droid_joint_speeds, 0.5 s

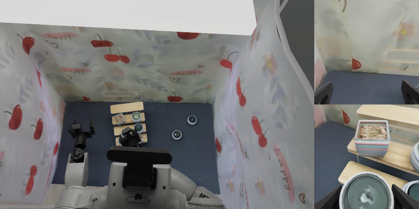R joints -2 -20 56 111 -28 -32 -29, 413 147 181, 71 50 -49, 56 -83 -2, 63. L joints -33 12 15 -122 19 13 -2, 445 388 248, 97 13 -20, 13 -99 1, 89. Camera 15 -48 1486, 41 1 -91, 6 -100 1

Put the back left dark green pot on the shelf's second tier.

[-0.08, -0.06, 0.13, -0.04, -0.13, 0.06, -0.14, 0.75, 0.00, 0.00, 0.00, 0.00, 0.00, 0.00, 0.00, 0.00]
